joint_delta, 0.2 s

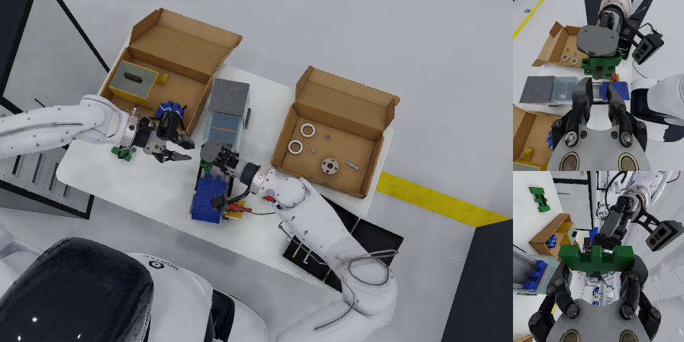R joints -5 -50 -25 -94 -99 27 -25, 426 41 290, 10 99 -5, -2 5 100, 94. L joints -27 -33 45 -108 10 -34 2, 410 84 302, 14 -88 -46, -99 -17 1, 24. Camera 174 -186 1321, 24 9 -97, 36 -93 1

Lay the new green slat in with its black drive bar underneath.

R500500500500500500500480 L522505515548425421516501
